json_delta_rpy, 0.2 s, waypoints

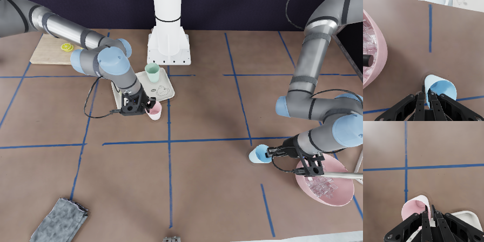R 462 -112 65, 1 14 -99, -1 -99 -14, 15. L 699 422 65, 0 -14 -99, -2 -99 14, 11. Camera 807 3 704, -40 7 -91, 6 100 5

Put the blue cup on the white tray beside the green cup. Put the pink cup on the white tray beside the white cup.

{"right": {"position": {"x": -1.1, "y": -0.5, "z": 9.6}, "rotation": {"roll": -0.3, "pitch": 0.1, "yaw": 0.0}, "grip": 0.00}, "left": {"position": {"x": -0.2, "y": -1.0, "z": 11.0}, "grip": 0.00}}
